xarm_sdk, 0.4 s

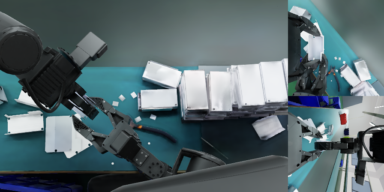R 302 167 98, 68 69 -25, 71 -70 0, 52. L 324 188 83, 1 0 -100, -71 -71 0, 98. Camera 148 35 836, 22 -2 -97, -11 -99 0
right.set_servo_cartesian([302.0, 167.2, 97.8, 179.3, -75.3, 45.9])
right.set_gripper_position(408)
left.set_servo_cartesian([324.0, 188.0, 83.3, -179.7, -0.4, -45.1])
left.set_gripper_position(772)

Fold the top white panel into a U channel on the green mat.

right.set_servo_cartesian([266.4, 131.7, 97.6, 179.6, -75.4, 45.8])
right.set_gripper_position(548)
left.set_servo_cartesian([324.5, 187.5, 83.6, -179.8, -0.4, -45.2])
left.set_gripper_position(686)
